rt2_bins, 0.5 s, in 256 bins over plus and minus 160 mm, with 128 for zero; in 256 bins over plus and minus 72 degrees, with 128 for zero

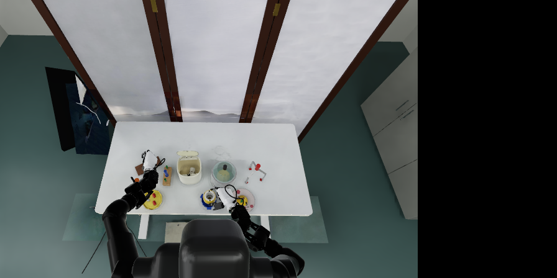R 344 -34 76, 9 89 -45, 100 -10 2, 68, tips -54 112 182, -53 195 193, -58 128 143, -77 133 132, -96 140 122. L 563 345 25, 24 47 -85, 90 -44 0, 33, tips 38 111 198, 41 179 210, 43 126 150, 64 130 145, 85 133 139. Camera 22 -6 1269, 49 -1 -87, 0 -100 1

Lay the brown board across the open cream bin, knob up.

0 127 130 127 128 128 128 115 128 128 128 128 128 128 128 128 128 128 128 128 128 128 128 128 128 128 128 128 128 177 128 128 128 128 128 128 128 128 128 128 128 128 128 128 128
